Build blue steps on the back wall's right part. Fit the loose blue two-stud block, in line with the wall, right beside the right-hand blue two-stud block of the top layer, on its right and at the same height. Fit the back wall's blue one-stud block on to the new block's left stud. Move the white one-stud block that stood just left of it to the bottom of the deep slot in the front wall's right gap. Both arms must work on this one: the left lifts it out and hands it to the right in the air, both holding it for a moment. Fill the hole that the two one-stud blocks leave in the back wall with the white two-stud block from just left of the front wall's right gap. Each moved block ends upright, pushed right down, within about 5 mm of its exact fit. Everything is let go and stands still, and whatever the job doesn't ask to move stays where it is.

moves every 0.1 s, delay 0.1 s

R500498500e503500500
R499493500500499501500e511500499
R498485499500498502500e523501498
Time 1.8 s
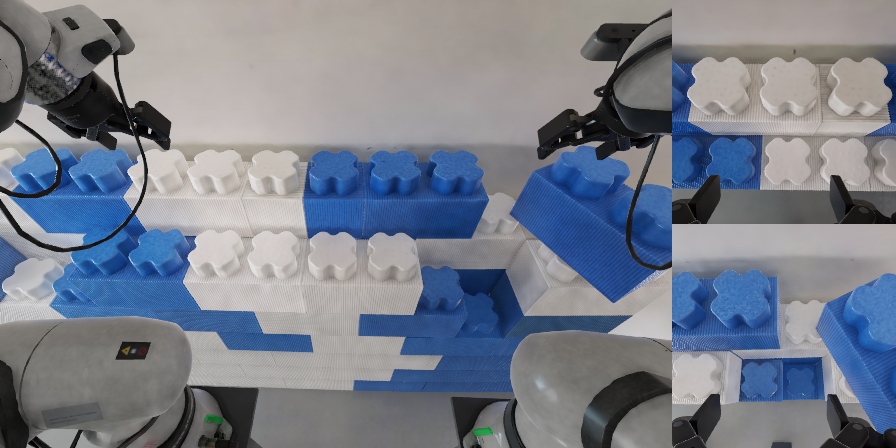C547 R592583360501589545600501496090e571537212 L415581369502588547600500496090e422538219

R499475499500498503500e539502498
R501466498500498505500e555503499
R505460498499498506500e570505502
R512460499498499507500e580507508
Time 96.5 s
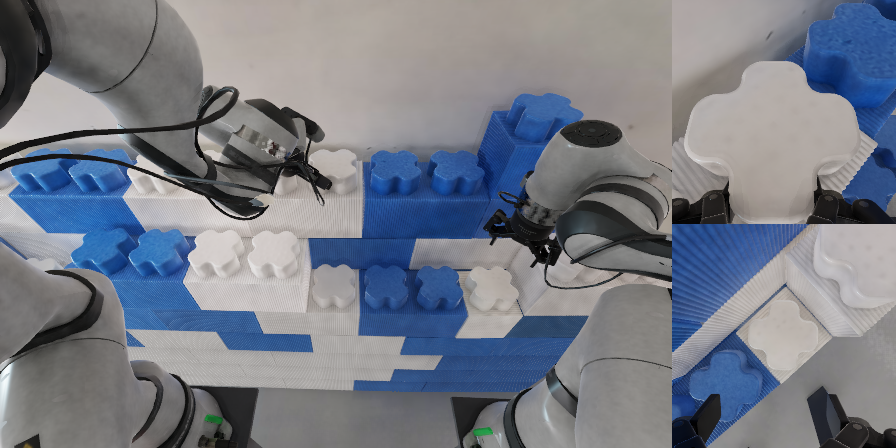C547 R598654361512598513573500431090e647557251 L489633406550578538565495424057e432512297

L500504502
L498502501
L498502500
L498501500
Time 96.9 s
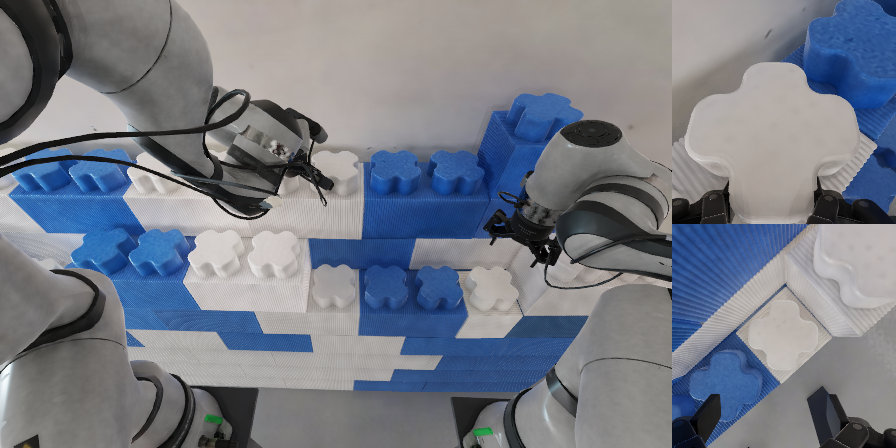C547 R598654361512598513573500431090e647557251 L490634407550578538565495424057e434512298

L498502500
L498502500
L498502499
L498502499
L498502499
L498502499
L498502499
L498502499499500500514
L498502499499500500514
L498502499500500500514
L497501500500499501508
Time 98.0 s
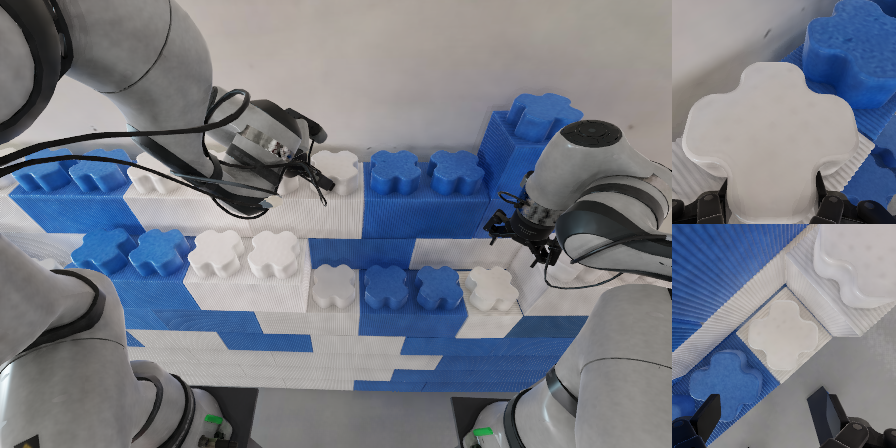C547 R598654361512598513573500431090e647557251 L490635406551578536564494424071e434512298

L496498502
L497497502
L497497502
L497497502
L497497502
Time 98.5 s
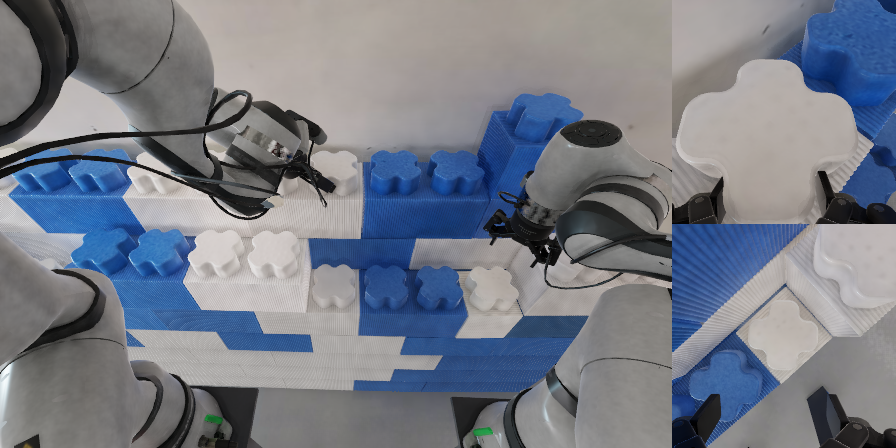C547 R598654361512598513573500431090e647557251 L490635406550578537565494424070e434512299

L499497501
L500497500
L499488497
L497479494
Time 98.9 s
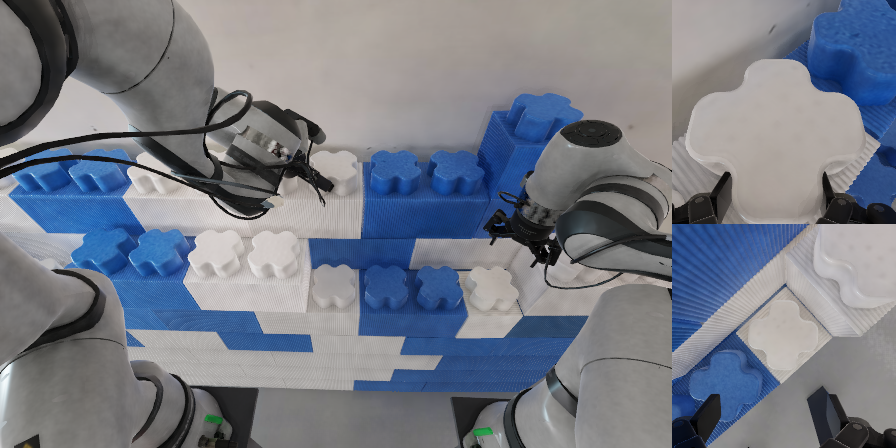C547 R598654361512598513573500431090e647557251 L489635407549579538566496425070e433512298

L493464490
L491450485500502497500
L483439479501502496520
L475434473502502494520
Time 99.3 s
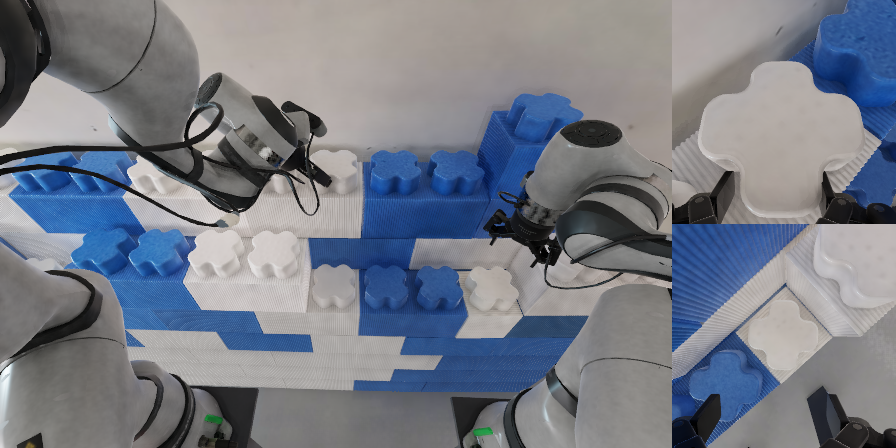C547 R598654361512599513573500431090e647557251 L486629408545582537567497425071e427511294

L465436467502502494519
L461441460501503494506
L459446456500504495500
L459449456500504496500
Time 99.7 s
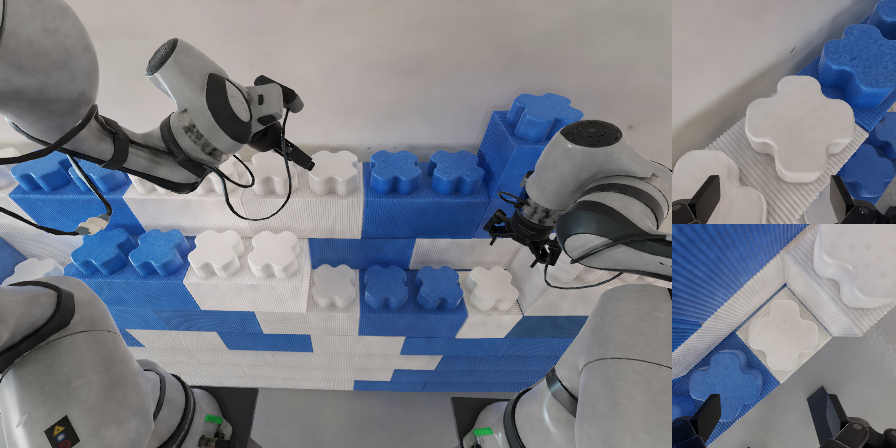C547 R598654361512599513573500431090e647557251 L474613403546580539567497426090e412511279

L460451457500503497500
L460452458501503498500
L460453459501503498500
L460454459501503499500
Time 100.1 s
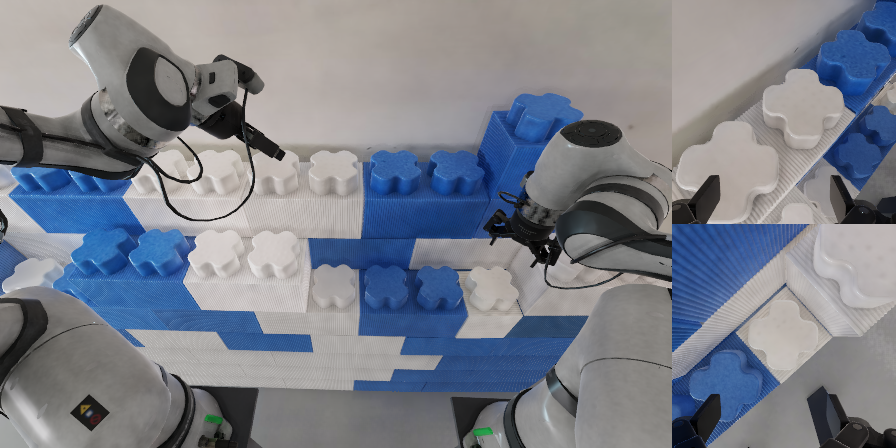C547 R598654361512599513573500431090e647557251 L460600396548579538567495426090e404515261

L473466466
L487479474
L498490481
L504498485
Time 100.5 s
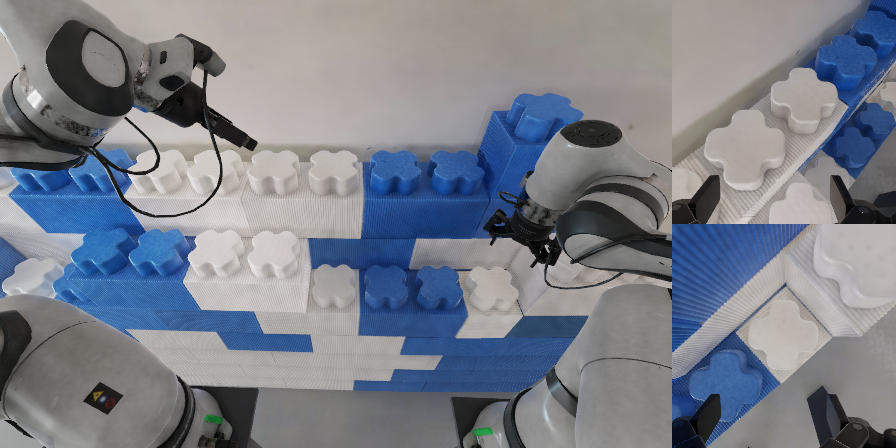C547 R598654361512599513573500431090e647557251 L452592390549578539566496425090e401519250

L504499488
L503498489
L502496490
L501495492
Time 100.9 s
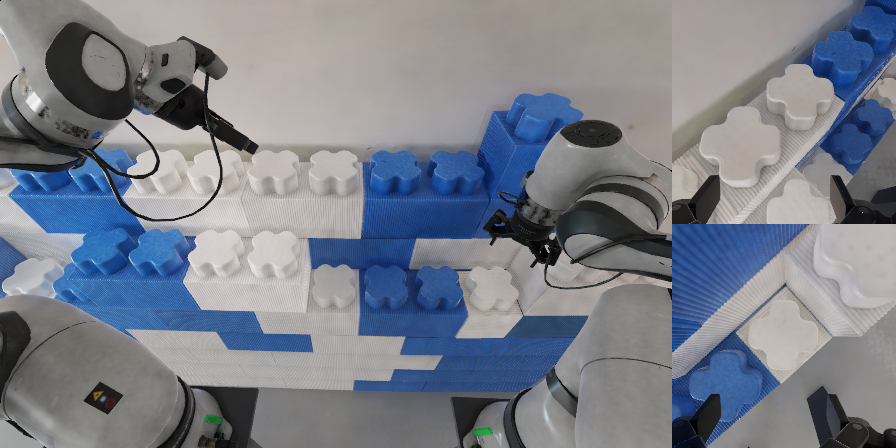C547 R598654361512599513573500431090e647557251 L453593389548579538566496425090e400520248

L501495494
L500497496
hold
hold
